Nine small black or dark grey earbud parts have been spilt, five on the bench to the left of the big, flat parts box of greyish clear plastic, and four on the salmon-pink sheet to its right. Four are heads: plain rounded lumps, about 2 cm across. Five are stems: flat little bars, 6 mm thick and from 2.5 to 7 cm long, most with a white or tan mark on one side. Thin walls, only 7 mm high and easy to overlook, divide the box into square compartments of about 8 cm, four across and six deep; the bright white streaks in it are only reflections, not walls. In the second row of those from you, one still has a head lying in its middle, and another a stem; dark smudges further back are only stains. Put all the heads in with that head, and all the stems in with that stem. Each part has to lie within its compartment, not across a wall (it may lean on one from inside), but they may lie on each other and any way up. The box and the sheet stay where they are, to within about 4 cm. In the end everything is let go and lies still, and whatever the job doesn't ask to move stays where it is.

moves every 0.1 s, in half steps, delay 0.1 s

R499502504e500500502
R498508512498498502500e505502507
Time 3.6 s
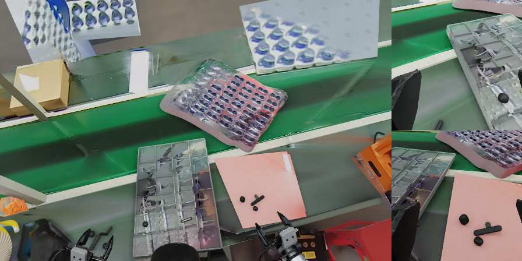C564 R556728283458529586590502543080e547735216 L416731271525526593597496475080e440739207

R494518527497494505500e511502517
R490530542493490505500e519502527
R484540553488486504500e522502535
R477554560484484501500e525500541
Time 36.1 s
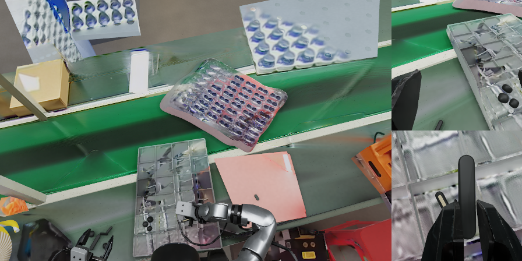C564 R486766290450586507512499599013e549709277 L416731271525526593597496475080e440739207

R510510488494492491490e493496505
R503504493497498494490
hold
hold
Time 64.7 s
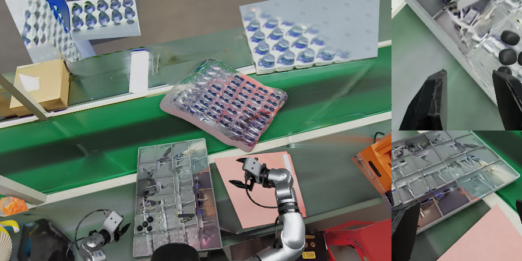C564 R530729324420551531536501593080e565698263 L418761286526573563591503459037e424733216

L290578404475356496500e540538520
L365566404476398492500e529526516
L435538437483446497500e513512508
L473514472492480501500
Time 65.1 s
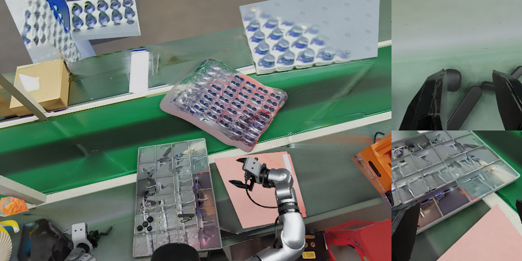C564 R530729324420551531536501593080e565698263 L392771274489580559598498521037e430739219

L493504491496496503500
L495502495
hold
hold
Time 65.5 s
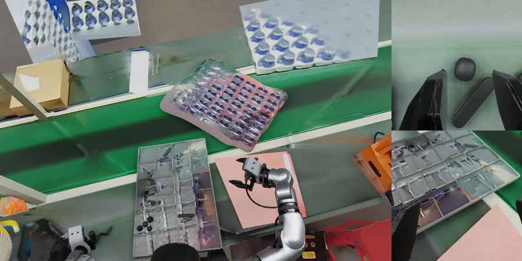C564 R530729324420551531536501593080e565698263 L390772272486581557596498527037e430739219

hold
hold
hold
hold
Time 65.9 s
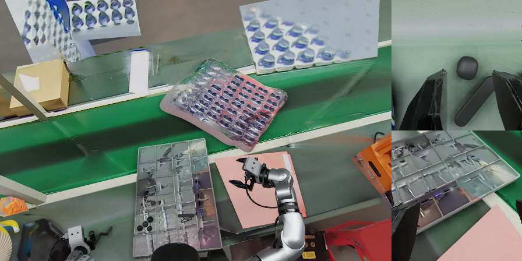C564 R530729324420551531536501593080e565698263 L390772272485581557596499527037e430739219

hold
L499514508483500497500
L497528517468500493500
L496540511472498492500
L501546496483498493500
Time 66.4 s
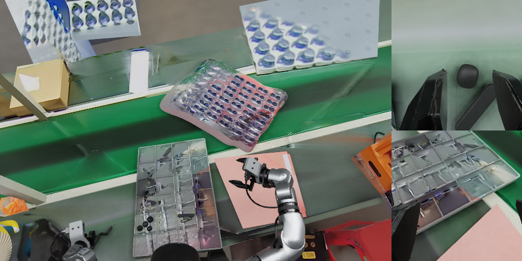C564 R530729324420551531536501593080e565698263 L389775275487587547597500525037e427738223

L503536493495498497500
L500522502
L501512504502500500464
L498504502500498500464
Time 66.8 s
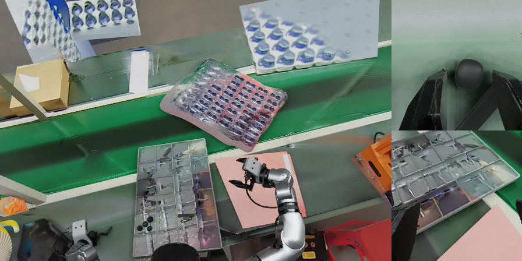C564 R530729324420551531536501593080e565698263 L390780273488588545597500526030e427738224

L500502500500498498477
L500502500500498498480
L500502502500498498480
L500502500500498498480
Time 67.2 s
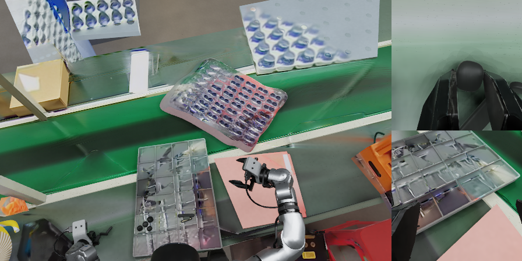C564 R530729324420551531536501593080e565698263 L389780274488588545597500526021e426737225

L502466500496506501490
L502430498495514505490
L502408500489526510490
L507408505488536512490
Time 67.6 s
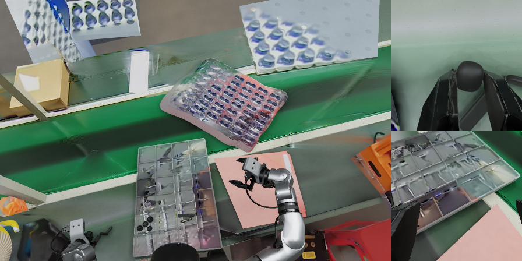C564 R530729324420551531536501593080e565698263 L388771273488590543598504519021e423734224

L509442505491526507490
L511476504498514500490
L509498503
L502498502
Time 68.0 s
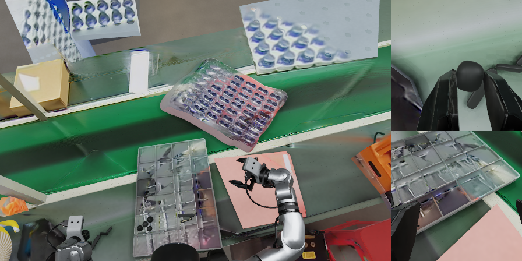C564 R530729324420551531536501593080e565698263 L389764273489591540599508508021e418728222

L502496502
L502496502
L500496502
hold
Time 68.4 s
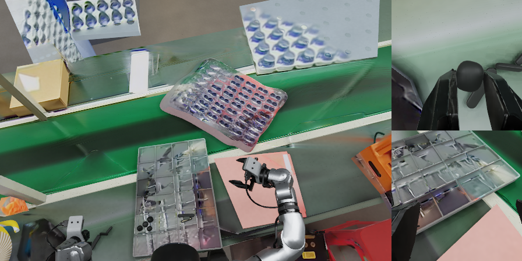C564 R530729324420551531536501593080e565698263 L389764273490591540599508508021e418728222

hold
hold
L518502513502510500490e502502502
L567510538504540497490e507508503
L636518566509576493490e511514504
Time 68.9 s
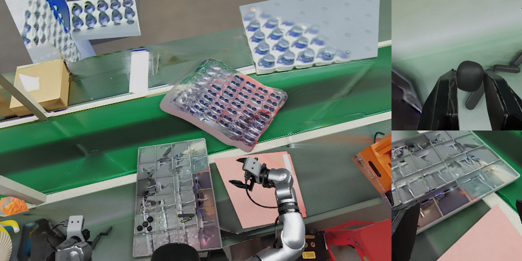C564 R530729324420551531536501593080e565698263 L391764274492591541600507504021e418729222

L702520575514606488490e515520506
L741510563521616480490e517520507
L734498536523606476490e515520508
L676492511517576479490e511514504
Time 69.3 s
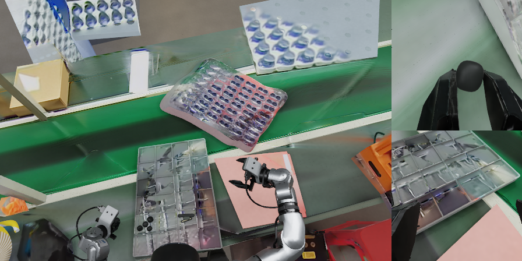C564 R530729324420551531536501593080e565698263 L423766285524586545586502450021e420731223

L595494501508540487490e507508503
L538498500503516493490
L514500502
L510500500
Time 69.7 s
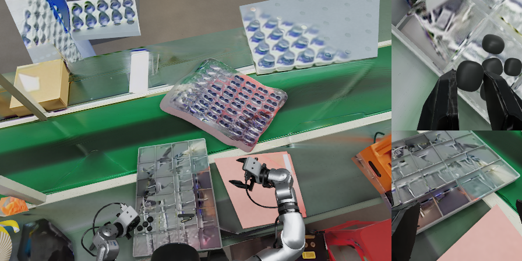C564 R530729324420551531536501593080e565698263 L439765286540581542572500430021e421733223

L508500501
L508502501
L506500501
hold
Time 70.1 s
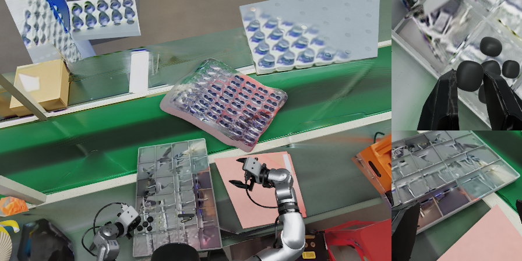C564 R530729324420551531536501593080e565698263 L440765286541581541571500430020e421733224

hold
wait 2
L502514500
L502528500
L500534500
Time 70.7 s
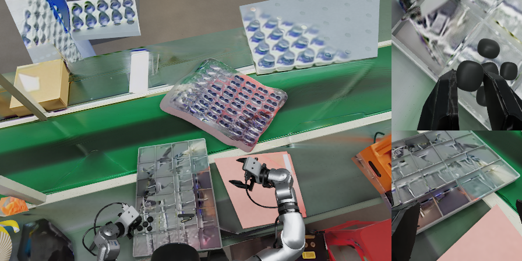C564 R530729324420551531536501593080e565698263 L441766286542581541571499430020e422733224

L498534498
L496524499
L496518499
L494510499501498504514
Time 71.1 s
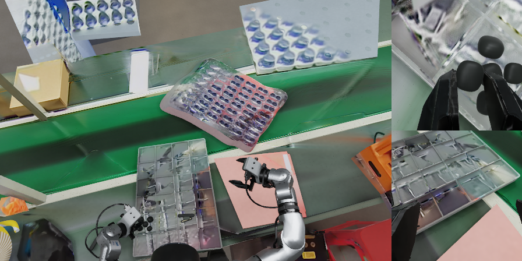C564 R530729324420551531536501593080e565698263 L441771286543580541571498429020e423735223

L494508499501498504509
L494504499501498504507
L496502499
L496502499
